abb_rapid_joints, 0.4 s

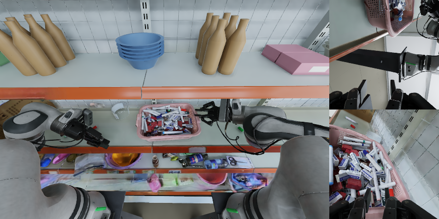R joints 76 -78 -122 -160 -50 176 -100, 431 -178 130, 43 82 -39, 85 -22 48, 28. L joints -52 -75 109 -152 31 106 15, 238 281 116, -25 -87 -42, -8 -42 90, 45. Camera -29 2 622, 70 1 -71, 1 -100 -1
T_ROB_R: MoveAbsJ [75.6,-78.5,-121.5,-160.4,-50.4,175.5,-99.6], vmax, fine, tool0;
T_ROB_R: g_MoveTo 27.7;
T_ROB_L: MoveAbsJ [-52.5,-74.5,109.1,-151.8,30.5,105.9,15.0], vmax, fine, tool0;
T_ROB_L: g_MoveTo 45.2;

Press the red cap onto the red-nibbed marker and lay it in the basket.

T_ROB_R: MoveAbsJ [63.4,-76.0,-119.8,-163.0,-49.1,169.2,-98.5], vmax, fine, tool0;
T_ROB_R: g_MoveTo 28.2;
T_ROB_L: MoveAbsJ [-47.6,-74.7,110.1,-151.3,37.3,108.3,22.7], vmax, fine, tool0;
T_ROB_L: g_MoveTo 44.9;
